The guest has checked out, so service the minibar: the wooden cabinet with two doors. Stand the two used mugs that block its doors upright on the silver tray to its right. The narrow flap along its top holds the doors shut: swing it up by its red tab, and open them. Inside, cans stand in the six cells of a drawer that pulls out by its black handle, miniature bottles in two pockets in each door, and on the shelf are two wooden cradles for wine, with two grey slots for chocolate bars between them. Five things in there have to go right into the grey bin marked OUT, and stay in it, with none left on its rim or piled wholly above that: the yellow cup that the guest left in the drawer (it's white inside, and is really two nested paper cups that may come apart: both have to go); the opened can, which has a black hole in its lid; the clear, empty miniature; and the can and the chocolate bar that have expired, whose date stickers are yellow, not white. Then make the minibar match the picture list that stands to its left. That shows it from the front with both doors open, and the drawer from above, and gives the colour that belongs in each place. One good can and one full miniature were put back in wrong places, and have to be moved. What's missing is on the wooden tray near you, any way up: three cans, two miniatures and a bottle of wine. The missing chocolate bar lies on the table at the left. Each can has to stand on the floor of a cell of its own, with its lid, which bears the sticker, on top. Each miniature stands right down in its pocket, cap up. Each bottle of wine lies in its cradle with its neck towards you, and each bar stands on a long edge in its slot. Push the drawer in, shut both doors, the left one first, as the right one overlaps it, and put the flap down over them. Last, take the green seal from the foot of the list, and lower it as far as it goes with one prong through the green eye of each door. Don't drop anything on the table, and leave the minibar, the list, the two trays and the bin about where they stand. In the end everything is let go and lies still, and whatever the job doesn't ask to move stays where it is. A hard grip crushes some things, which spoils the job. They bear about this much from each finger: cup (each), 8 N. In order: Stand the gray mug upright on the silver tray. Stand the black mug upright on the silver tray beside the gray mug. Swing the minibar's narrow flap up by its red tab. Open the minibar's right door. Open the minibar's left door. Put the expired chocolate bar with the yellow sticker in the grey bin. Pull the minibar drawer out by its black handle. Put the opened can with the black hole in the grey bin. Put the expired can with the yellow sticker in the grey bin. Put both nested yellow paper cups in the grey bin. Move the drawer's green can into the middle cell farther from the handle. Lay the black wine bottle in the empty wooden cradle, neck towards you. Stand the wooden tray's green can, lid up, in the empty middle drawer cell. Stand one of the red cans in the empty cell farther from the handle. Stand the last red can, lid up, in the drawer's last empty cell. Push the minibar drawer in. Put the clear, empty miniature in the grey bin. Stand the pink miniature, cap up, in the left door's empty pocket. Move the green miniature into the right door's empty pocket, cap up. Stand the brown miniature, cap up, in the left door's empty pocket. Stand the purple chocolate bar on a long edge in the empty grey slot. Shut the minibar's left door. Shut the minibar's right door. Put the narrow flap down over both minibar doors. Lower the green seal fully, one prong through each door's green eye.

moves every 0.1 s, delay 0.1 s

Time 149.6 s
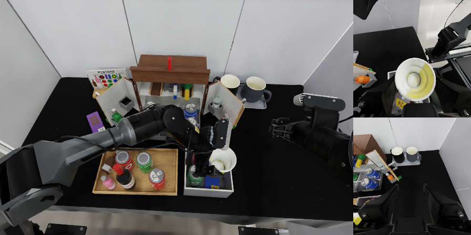C555 R574602321506569572599502489061 L533621301568570481474498403071

L500526504
L500518504
L499516505501498500500
L499515506
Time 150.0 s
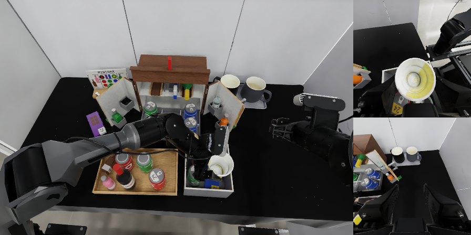C555 R574602321506569572599502489061 L533628300568571480474498403071

L499516505
L499513505
L498511505
L498510505
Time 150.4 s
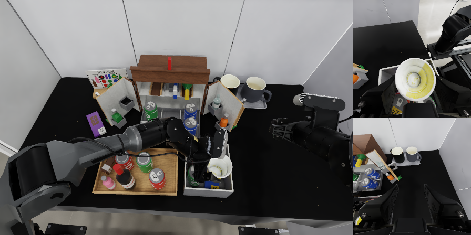C555 R574602321506569572599502489061 L533632300568571481474499403071

L498511505
L498512506
L498512506
L498508506
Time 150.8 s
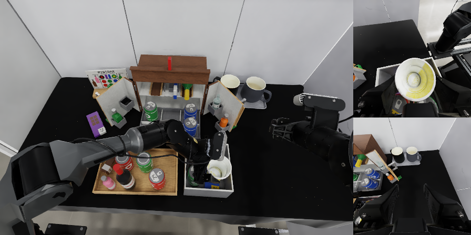C555 R574602321506569572599502489061 L533635300568570481474499403071

L498505505
L498503505
L497503505
L497503505
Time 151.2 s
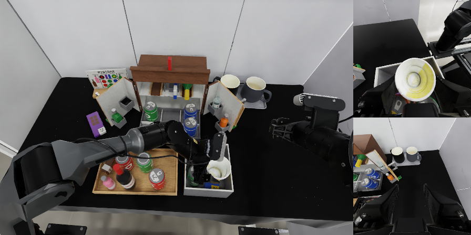C555 R574602321506569572599502489061 L533636301568570481474499403071

L498503504
L499501502
hold
hold
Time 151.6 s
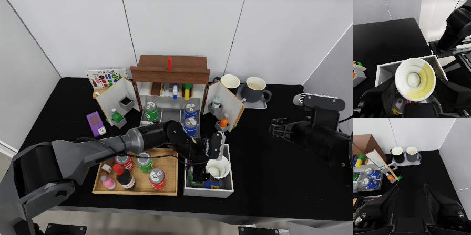C555 R574602321506569572599502489061 L533637302568571482476499403071

hold
hold
L500499500500500501514
hold
L500499500500500500495
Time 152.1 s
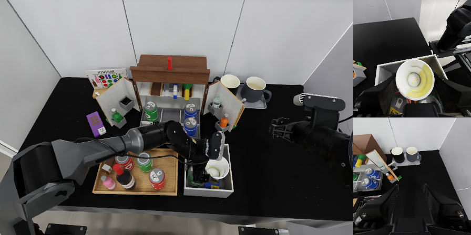C555 R574602321506569572599502489061 L533637302568571482476499403080

L500499500500500500495
L500499500500500500495
hold
hold
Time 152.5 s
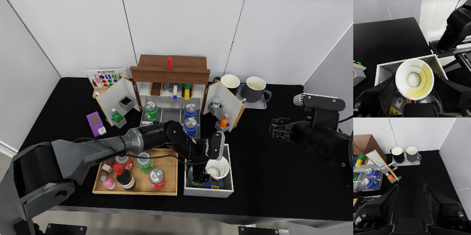C555 R574602321506569572599502489061 L533637302568571482476499403075

hold
hold
hold
L500499500500500500520
L500499500500500500520
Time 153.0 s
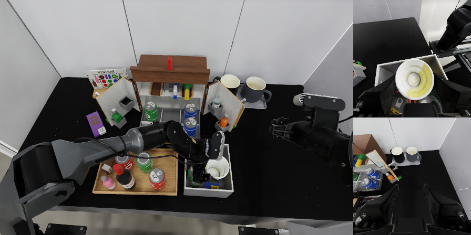C555 R574602321506569572599502489061 L533637302568571482476499403079

L500499500500500500510
hold
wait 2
L494486502
L488474503
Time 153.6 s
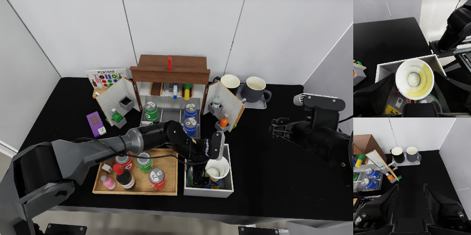C555 R574602321506569572599502489061 L532637302568571482476499403093

L480464507500497502500
L474461510499494504500
L471474516498487507500
L470487520498482509500
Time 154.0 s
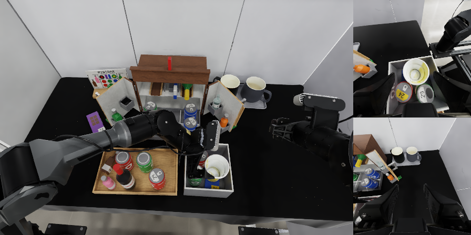C555 R574602321506569572599502489061 L527626305567572486481498402093

L470498523498479509495
L470505524499478509495
L471507526500477508495
L472507528501476507500
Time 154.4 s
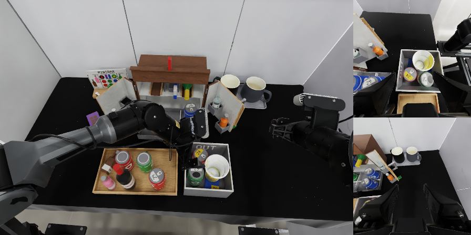C555 R574602321506569572599502489061 L518624312561579498503496400089

L472504530501476506495
L471503530502476505500
L471502530502476503500
L471502530503476503500
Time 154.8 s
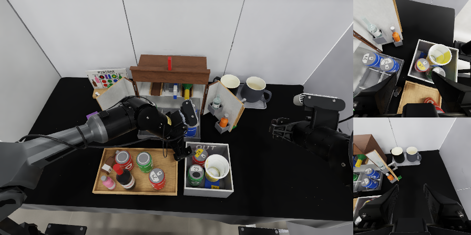C555 R574602321506569572599502489061 L510624320554583513525498403084

L471503530503476502495
L470503530504476502495
L470503531505476501495
L470502531505476500500
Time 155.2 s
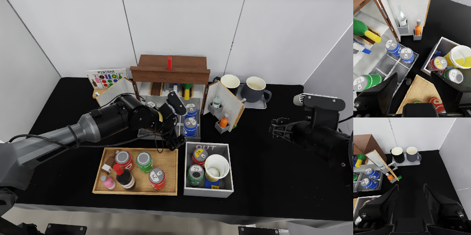C555 R574602321506569572599502489061 L500625330544584530553503415078

L470501532506476499500
L470501531506477498500
L470500532507477497495
L471499531508478496495
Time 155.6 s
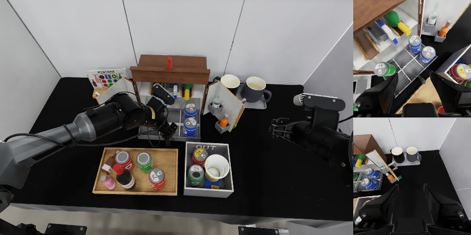C555 R574602321506569572599502489061 L490625341534582546574507433075

L472498532508478495500
L474498530508480494500
L482499521506486495500
L485503517505488495500
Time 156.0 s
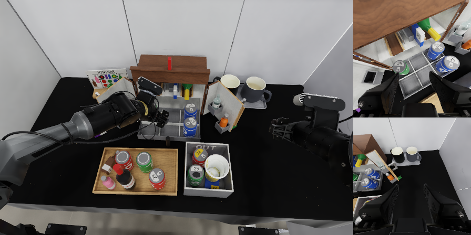C555 R574602321506569572599502489061 L482624351524577559588508454072

L487506515504490495500
L488507514503490495500
L490508512502492496500
L492510510501493497500
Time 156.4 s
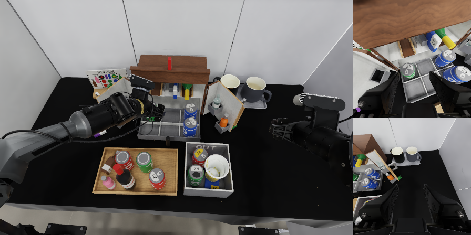C555 R574602321506569572599502489061 L477624356520572566594504466072

L494512507501495498500
L495513506500496498500
L496513505500496498500
L496513505500496497500
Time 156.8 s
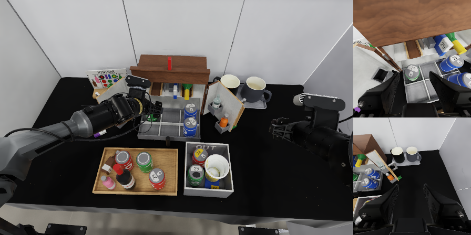C555 R574602321506569572599502489061 L475625358518571568596502473072

L496513504500497498500
L498511502
L500510501
L500508500
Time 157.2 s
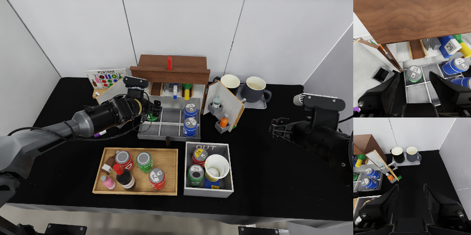C555 R574602321506569572599502489061 L473626360516570570598499478072

L501508499
L501508499
L501508499
L500507499
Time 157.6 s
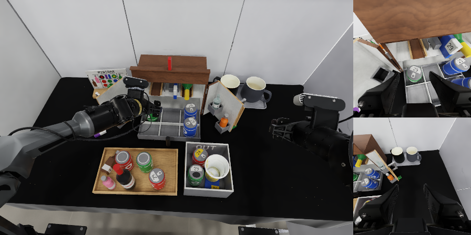C555 R574602321506569572599502489061 L473627360516570570597499478072

L500504500
hold
hold
hold
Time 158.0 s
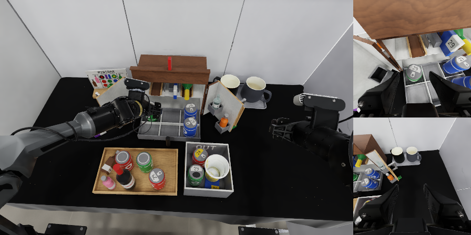C555 R574602321506569572599502489061 L474629359517570569597499477072

hold
L501508504
L502515507
L503521510
L503522510
L503519509
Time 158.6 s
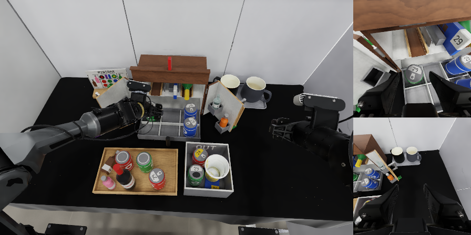C555 R574602321506569572599502489061 L474634362517571569597500476072

L502516508
L502508506
L501502503
L501498502500499499495
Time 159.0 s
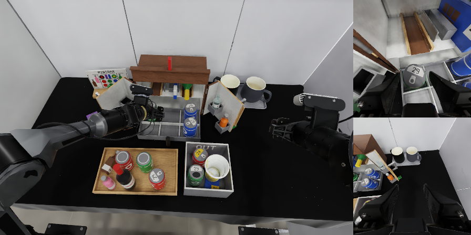C555 R574602321506569572599502489061 L475639364517571569597500476072

L501497502500499499495
L500497502500499499491
L501497502500499499491
L501497501500499500491
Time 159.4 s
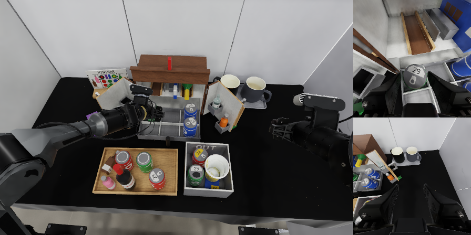C555 R574602321506569572599502489061 L475639364517571569597499477062

L500498501500499500491
L499500500500499500491
L498501499500499501491
L499501499500500501491
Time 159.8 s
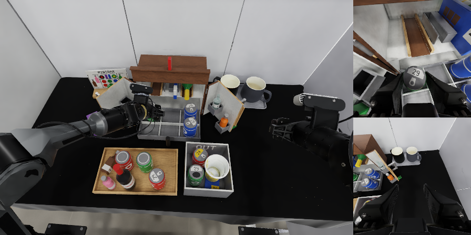C555 R574602321506569572599502489061 L475638364517570569597499477050

L499501499500500501495
L499501499500500501495
L499490499500500501495
L499480499500500501506
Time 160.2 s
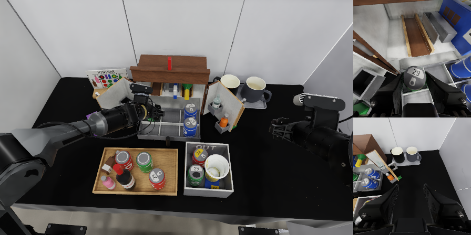C555 R574602321506569572599502489061 L475638364517570569597499478050

L500473499
L501466500
L504469501503501497500
L506475502503502496500
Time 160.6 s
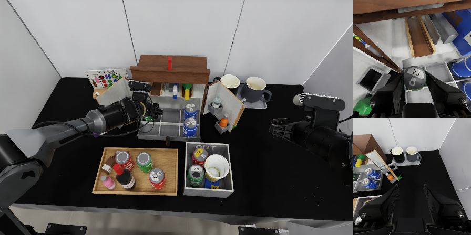C555 R574602321506569572599502489061 L473635364513573567598502479050

L505482502503502497500
L505485502503502497500
L504485502503501497500
L504484503503501497500
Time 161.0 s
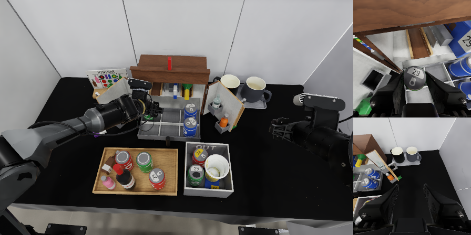C555 R574602321506569572599502489061 L474634363514573567598501478050

L504486503503501497500
L503490502502501498500
L502495501
L502499501
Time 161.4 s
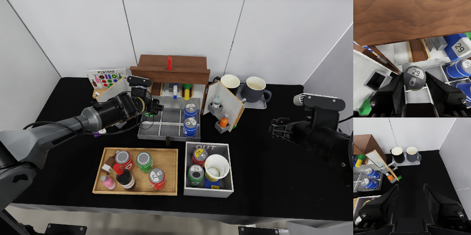C555 R574602321506569572599502489061 L474630364515572568598500478050

hold
hold
L506496494
L511492488500500498500
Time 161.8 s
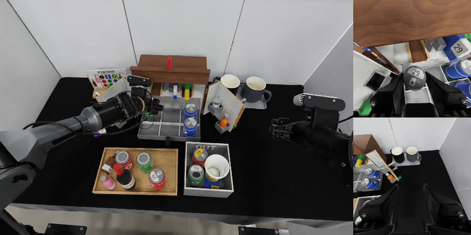C555 R574602321506569572599502489061 L475630364516571568597500478050

L520486484
L524483482501499499500
L524485488503498500500
L520487494505498501500
